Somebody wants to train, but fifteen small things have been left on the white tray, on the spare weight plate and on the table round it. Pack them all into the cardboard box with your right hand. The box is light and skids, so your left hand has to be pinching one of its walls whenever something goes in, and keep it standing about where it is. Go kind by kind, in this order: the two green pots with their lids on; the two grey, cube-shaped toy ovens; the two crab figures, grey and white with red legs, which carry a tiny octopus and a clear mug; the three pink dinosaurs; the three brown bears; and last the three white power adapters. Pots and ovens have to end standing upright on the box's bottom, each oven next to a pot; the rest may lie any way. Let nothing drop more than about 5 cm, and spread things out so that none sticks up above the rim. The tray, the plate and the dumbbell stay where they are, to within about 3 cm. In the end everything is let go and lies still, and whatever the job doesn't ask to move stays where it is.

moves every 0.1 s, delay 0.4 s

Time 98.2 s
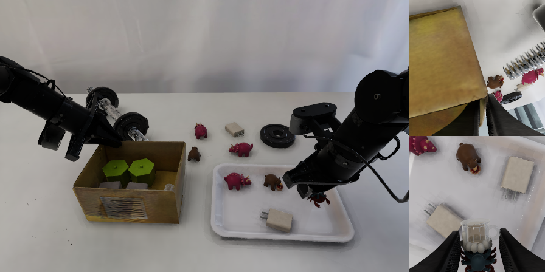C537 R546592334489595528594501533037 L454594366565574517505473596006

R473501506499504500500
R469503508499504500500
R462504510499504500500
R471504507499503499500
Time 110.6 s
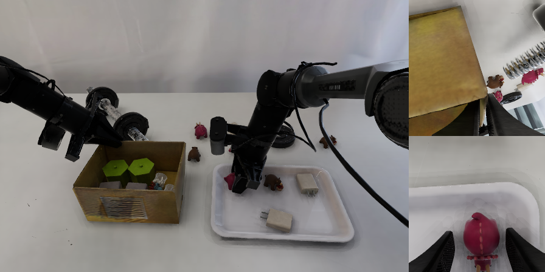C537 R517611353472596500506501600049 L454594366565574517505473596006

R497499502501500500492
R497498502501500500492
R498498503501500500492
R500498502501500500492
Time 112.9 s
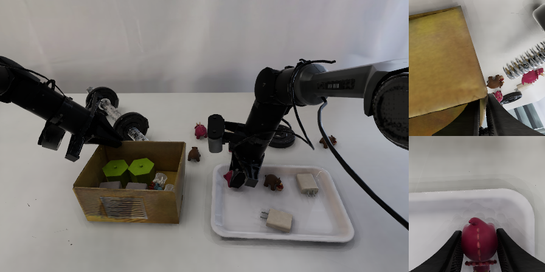C537 R516609354472596502504500600031 L454594366565574517505473596006

R503476500
R493459500503501499500
R483447501505501499500
R468446500509501500500
R457449499511500501500
R453464498511500501500
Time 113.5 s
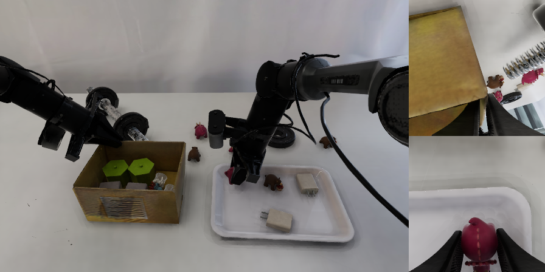C537 R516603354472596502505500600031 L454594366565574517505473596006

R454476499509500501500
R456484500508500501500
R457492502507501501500
R456500502506501500500
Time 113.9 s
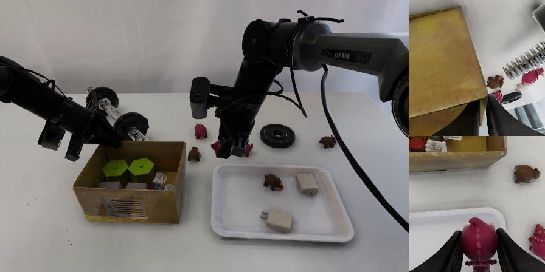C537 R505586355472595513506488599031 L454594366565574517505473596006

R454505502505501500500
R454512502505501500500
R456517502505501500500
R462518502504501500500
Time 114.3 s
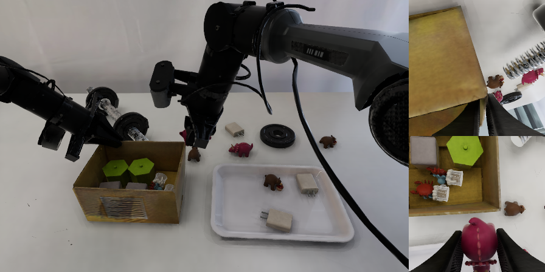C537 R491581355471593521506479598031 L454594366565574517505473596006

R478526502501500498500
R491530502498500497500
R500531502497500496500
R502529502497500496500
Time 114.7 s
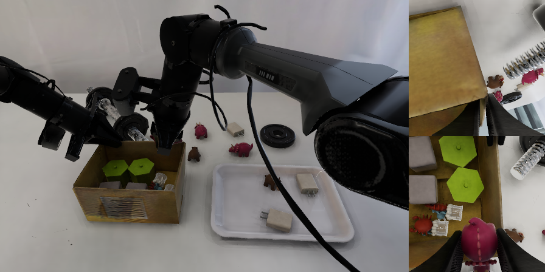C537 R477584355472592526507475596031 L454594366565574517505473596006

R501520502
R500517502
R499515502499500499500
R499516502
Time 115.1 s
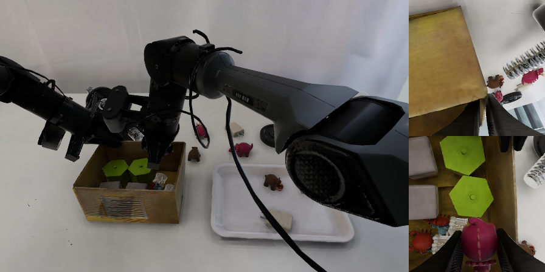C537 R475592355475594524506477597031 L454594366565574517505473596006

R499517502499500499500
R498515503499500499500
R498515503
R498514503499500499500
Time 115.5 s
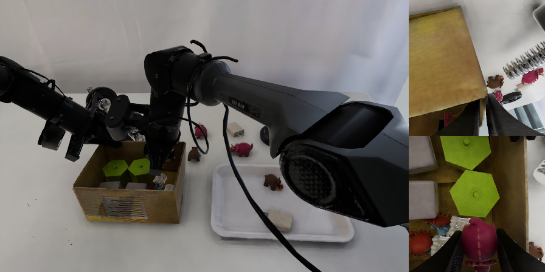C537 R476596355477595522506479598031 L454594366565574517505473596006

R498511502
R498508502500500499514
R499505501500500500509
R499505500
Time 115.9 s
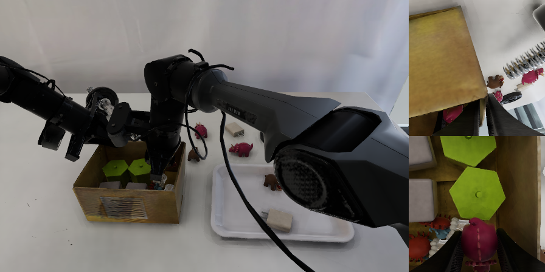C537 R476600355478595521505480598031 L454594366565574517505473596006

R499506500
R499506500
R499505500
R499505500
